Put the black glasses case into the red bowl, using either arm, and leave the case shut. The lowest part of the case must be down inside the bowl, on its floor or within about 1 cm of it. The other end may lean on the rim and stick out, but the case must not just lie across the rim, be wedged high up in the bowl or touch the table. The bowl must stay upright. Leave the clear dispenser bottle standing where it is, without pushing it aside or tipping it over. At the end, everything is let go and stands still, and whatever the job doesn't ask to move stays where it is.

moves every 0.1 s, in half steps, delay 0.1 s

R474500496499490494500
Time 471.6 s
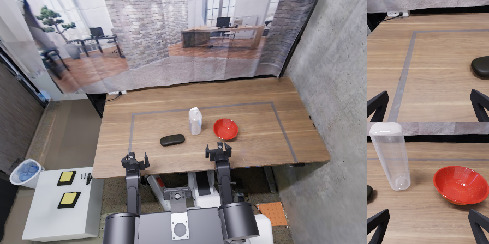C557 R543771391493533594600499508099e563786276 L426776379491536593600501509099e426786261

R451504492497478488500 L498494502
R419504487494462477500 L498494500
R407500482495454467500 L498494500
R403492490497448466500 L498494502
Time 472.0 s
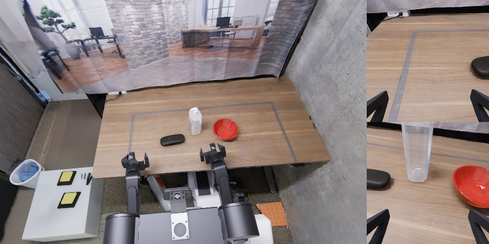C557 R531774389479539590595489528099e567785279 L426776379491536593600501509099e426786261

R400490495497446468500 L498496502
R405496506497446468500
R407508510495446467500
R416520523493448465500
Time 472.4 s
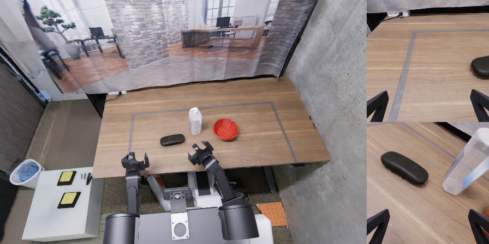C557 R509772387456548575572468562099e574781294 L426776379491536593600501509099e426786261

R419524531491448465500
R426528546491450465500
R431534556491450463500
R440544567489450463500
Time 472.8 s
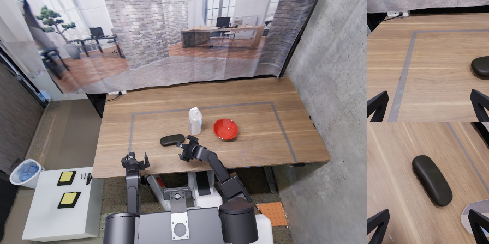C557 R491775392443564553531458585099e573771320 L426776379491536593600501509099e426786261

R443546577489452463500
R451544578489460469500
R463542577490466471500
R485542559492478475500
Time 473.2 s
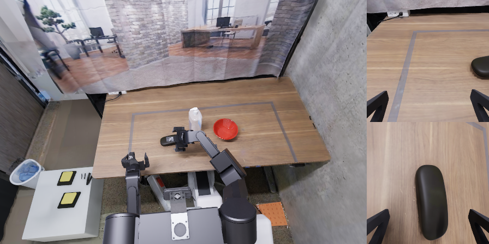C557 R479781405444578529489458590099e565753345 L426776379491536593600501509099e426786261

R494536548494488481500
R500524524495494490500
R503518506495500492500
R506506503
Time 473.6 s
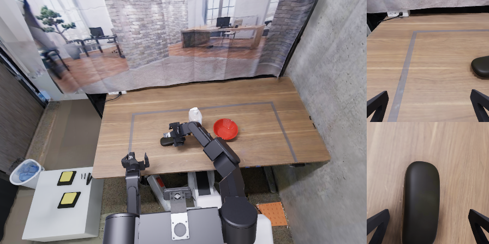C557 R476786412449584521476463590099e557741355 L426776379491536593600501509099e426786261

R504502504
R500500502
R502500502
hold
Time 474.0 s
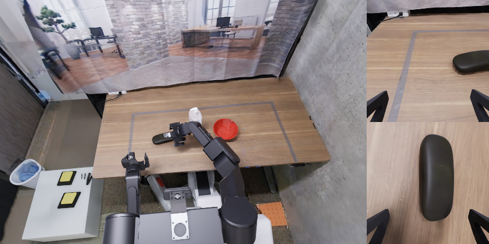C557 R477786413450584521476464590099e557741355 L426776379491536593600501509099e426786261

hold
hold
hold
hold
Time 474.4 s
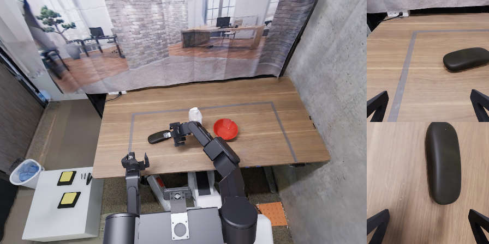C557 R477786413451584521476464590099e556740355 L426776379491536593600501509099e426786261

R477498508504500494495
R454496516509500487495
R430500522512498481500
R426508526514498477500
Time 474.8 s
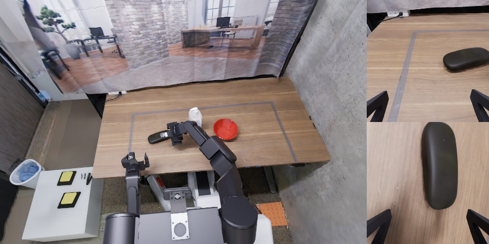C557 R471786415456587525473462588094e550738357 L426776379491536593600501509099e426786261

R446536523508500483500
R466558519503500490500
R492568517499502492500
R503560514497504494500
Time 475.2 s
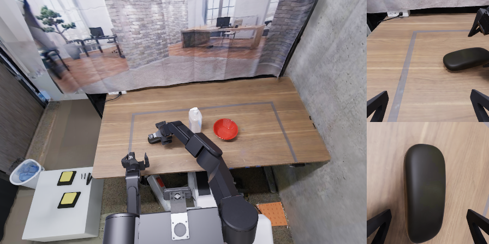C557 R458792419462588529468458585094e532731360 L426776379491536593600501509099e426786261

R507542517499506494500
R495528510
R497516506
R506508503
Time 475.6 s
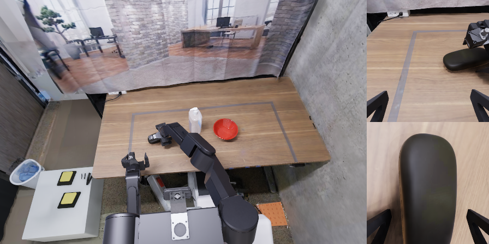C557 R457799421465589529469459586094e525728360 L426776379491536593600501509099e426786261

R510508501
R508508499
R506508499
R504506498
R504504500
R504504500
R504502500
hold
R504504500
R506506501
R504504500
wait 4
R504506500500500500486
R508510501500500500486
R506508501500500500460
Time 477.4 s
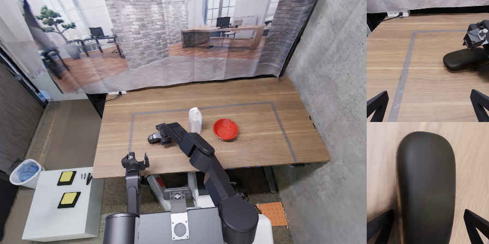C557 R457799422465589530469459586083e524727360 L426776379491536593600501509099e426786261

R500504500500500500460
R496502498498498500460
R496500496498498500460
R498502498500500498460
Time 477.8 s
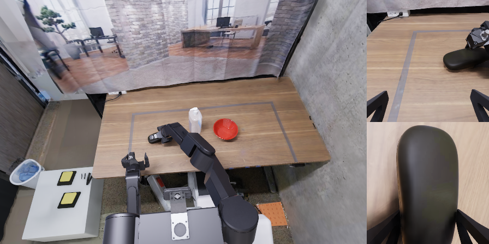C557 R458800422464588530469459586066e525728360 L426776379491536593600501509099e426786261

R501474492
R503450488
R520422482499504510490
R532398475503510512490
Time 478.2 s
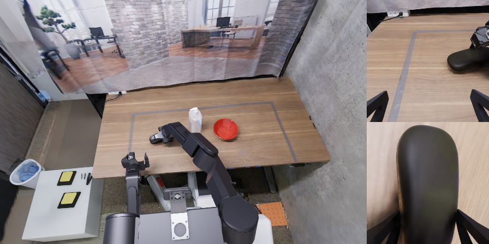C557 R463797420470591529469462587066e531731359 L426776379491536593600501509099e426786261

R539398461506518523490
R550412452508526525490
R561432443508528525490e588596431
R571440442508530525490e583582427
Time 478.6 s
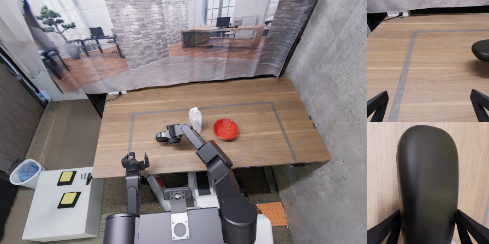C557 R476784412470589535489461591066e550748351 L426776379491536593600501509099e426786261

R583446445510534521490
R581452443508536523490
R580460439506536523490
R585462441508538523490
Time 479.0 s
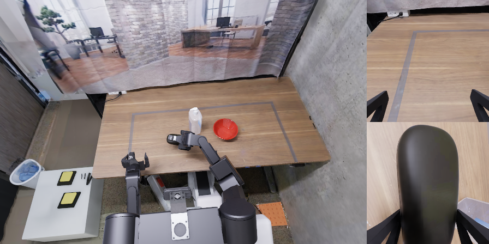C557 R495779401473585545520459589066e566763334 L426776379491536593600501509099e426786261

R591464448508538523490e575530416
R596468454508540521490e577518420
R607470471509540517490
R606470481508540519490
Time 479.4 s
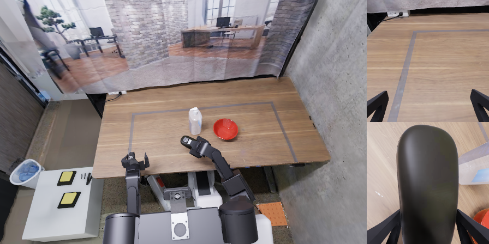C557 R515776391477581554552463577066e579770317 L426776379491536593600501509099e426786261

R606474509507542517490
R610474533507544517490e545488472
R599476561507544517490e532482501
R596484574503540514490
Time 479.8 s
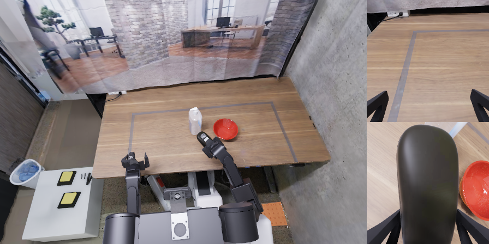C557 R537774393486577562577469556065e586772307 L426776379491536593600501509099e426786261

R576488595503542516490
R565482606505542516490
R549486611504538518490
R551488611505538516490
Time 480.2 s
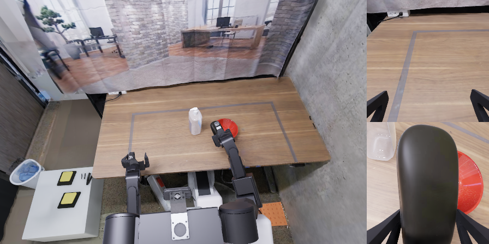C557 R552774410497576565592477531065e585769313 L426776379491536593600501509099e426786261

R543490602503532514490e474470572
R536490591501528514490e478466568
R528490573501520510490
R515492557501514508490
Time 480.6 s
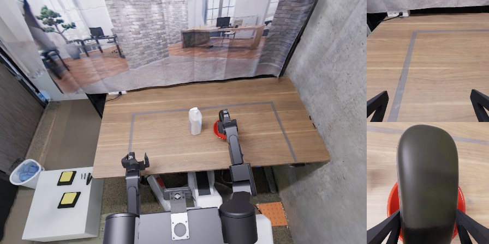C557 R562773428506576565599485509065e581765325 L426776379491536593600501509099e426786261

R503492532502506504490
R498486518
R497484510
R495480510506500503490
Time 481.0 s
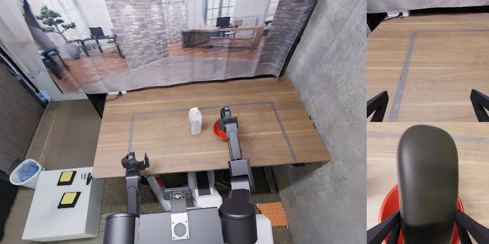C557 R564775432507577563599487504065e579763329 L426776379491536593600501509099e426786261

R495480510506500503490
R495482510
R496486506
R498492502
